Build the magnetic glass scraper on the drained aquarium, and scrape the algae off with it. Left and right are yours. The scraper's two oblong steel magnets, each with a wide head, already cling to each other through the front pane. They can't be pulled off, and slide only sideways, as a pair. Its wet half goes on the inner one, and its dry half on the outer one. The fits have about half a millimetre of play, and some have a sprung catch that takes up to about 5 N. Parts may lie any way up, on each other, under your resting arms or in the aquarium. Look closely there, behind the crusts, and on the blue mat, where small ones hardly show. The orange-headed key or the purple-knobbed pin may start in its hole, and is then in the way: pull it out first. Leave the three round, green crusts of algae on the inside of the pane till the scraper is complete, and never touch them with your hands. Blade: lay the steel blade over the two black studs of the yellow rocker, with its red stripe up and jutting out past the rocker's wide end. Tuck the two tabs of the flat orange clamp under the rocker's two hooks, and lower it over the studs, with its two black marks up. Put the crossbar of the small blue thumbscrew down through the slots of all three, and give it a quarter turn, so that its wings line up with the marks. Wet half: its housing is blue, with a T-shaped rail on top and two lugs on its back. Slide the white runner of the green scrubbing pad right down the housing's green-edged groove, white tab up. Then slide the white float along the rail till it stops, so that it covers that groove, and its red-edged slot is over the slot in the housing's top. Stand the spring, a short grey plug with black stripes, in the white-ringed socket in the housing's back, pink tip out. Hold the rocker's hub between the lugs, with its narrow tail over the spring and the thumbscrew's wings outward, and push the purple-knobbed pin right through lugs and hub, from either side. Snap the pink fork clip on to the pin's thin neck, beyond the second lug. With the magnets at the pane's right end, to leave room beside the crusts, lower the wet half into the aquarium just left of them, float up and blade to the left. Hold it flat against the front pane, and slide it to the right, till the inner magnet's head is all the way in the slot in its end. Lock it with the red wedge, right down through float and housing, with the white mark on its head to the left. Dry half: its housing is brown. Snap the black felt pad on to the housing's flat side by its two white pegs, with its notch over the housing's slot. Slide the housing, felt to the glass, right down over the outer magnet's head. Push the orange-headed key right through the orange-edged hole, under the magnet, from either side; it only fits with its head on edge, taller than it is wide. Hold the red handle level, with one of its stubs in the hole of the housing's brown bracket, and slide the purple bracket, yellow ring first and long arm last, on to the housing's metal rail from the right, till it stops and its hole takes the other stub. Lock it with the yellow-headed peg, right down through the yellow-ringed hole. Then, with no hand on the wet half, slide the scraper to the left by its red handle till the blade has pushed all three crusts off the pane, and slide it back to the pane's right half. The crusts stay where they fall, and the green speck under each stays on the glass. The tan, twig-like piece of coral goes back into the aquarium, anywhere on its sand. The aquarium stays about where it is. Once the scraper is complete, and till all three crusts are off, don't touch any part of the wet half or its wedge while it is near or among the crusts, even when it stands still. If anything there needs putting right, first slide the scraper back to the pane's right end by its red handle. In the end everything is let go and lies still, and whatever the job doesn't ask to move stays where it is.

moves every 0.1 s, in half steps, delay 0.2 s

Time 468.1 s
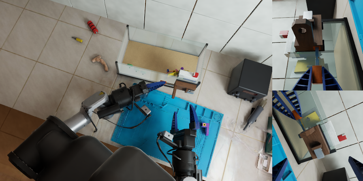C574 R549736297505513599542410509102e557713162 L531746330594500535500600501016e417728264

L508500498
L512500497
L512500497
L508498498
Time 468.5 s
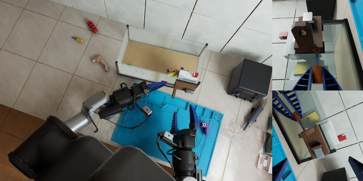C574 R549736297505513599542410509102e557713162 L533746329594500535500600501016e418728265

L508500498
L510500496
L510500496
L511500498
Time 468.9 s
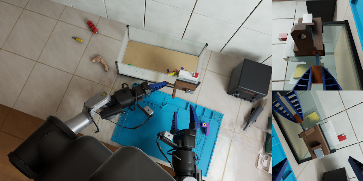C574 R549736297505513599542410509102e557713162 L534746329594500535500600501016e419728265

L508500498
L508500498
L510500496e499500510
L511500495e502500511
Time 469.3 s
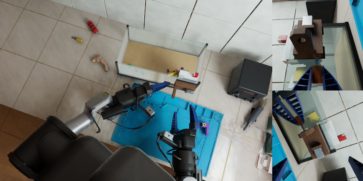C574 R549736297505513599542410509102e557713162 L535746329594500535500600501016e420728265

L510500496
L511500498
L511500498
L510500496
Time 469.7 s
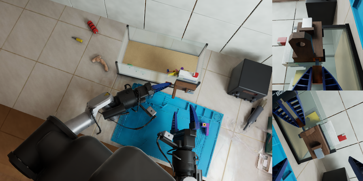C574 R549736297505513599542410509102e557713162 L537746328594500535500600501016e420729266

L510500496
L508500498
L508500498
L510500496
